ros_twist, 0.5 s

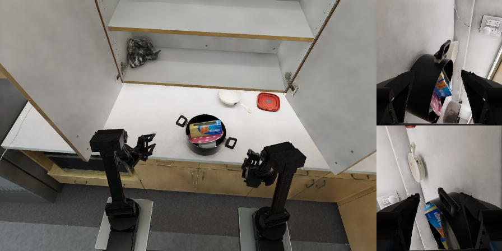R 344 -267 157, 86 -14 -49, -47 17 -87, 56. L 403 239 156, 85 -36 -38, 39 -7 92, 64. Camera -176 42 1183, 56 1 -83, 5 -100 2

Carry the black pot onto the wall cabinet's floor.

right_twist: {linear: {x: 0.012, y: 0.157, z: -0.057}, angular: {x: -0.24, y: -0.36, z: -0.37}}
right_gripper: {position: 0.066}
left_twist: {linear: {x: 0.151, y: -0.108, z: -0.056}, angular: {x: 0.03, y: -0.24, z: -0.07}}
left_gripper: {position: 0.066}
